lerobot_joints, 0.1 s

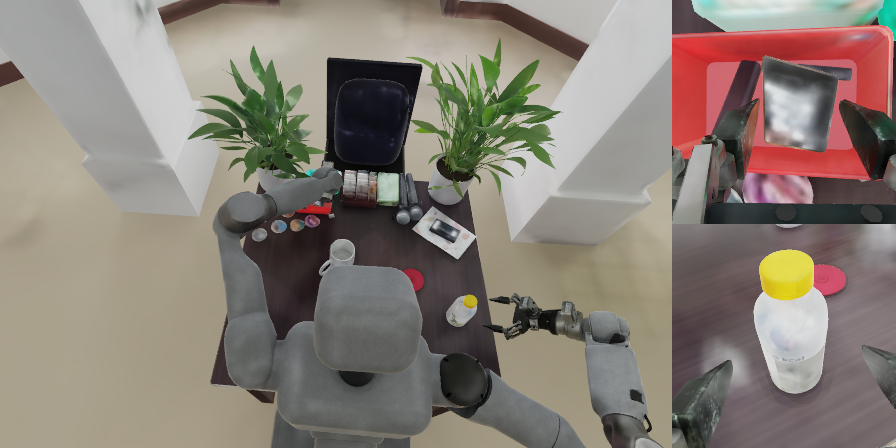R joints -147 27 100 95 51 14 -79, 262 -413 138, 28 77 -57, 94 -34 0, 88. L joints -37 -73 93 -64 -147 32 -48, 703 159 48, 40 14 -90, 1 -99 -15, 55. Camera -155 40 1245, 53 3 -85, 8 -100 1
{"right_j1.pos": -147.0, "right_j2.pos": 26.9, "right_j3.pos": 100.2, "right_j4.pos": 95.3, "right_j5.pos": 51.4, "right_j6.pos": 13.9, "right_j7.pos": -79.0, "right_grip.pos": 99, "left_j1.pos": -37.5, "left_j2.pos": -72.8, "left_j3.pos": 92.6, "left_j4.pos": -63.8, "left_j5.pos": -147.1, "left_j6.pos": 31.7, "left_j7.pos": -47.6, "left_grip.pos": 62}

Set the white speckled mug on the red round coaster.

{"right_j1.pos": -147.0, "right_j2.pos": 26.9, "right_j3.pos": 100.2, "right_j4.pos": 95.3, "right_j5.pos": 51.4, "right_j6.pos": 13.9, "right_j7.pos": -79.0, "right_grip.pos": 100, "left_j1.pos": -39.8, "left_j2.pos": -71.6, "left_j3.pos": 92.2, "left_j4.pos": -66.7, "left_j5.pos": -147.9, "left_j6.pos": 32.4, "left_j7.pos": -48.6, "left_grip.pos": 59}
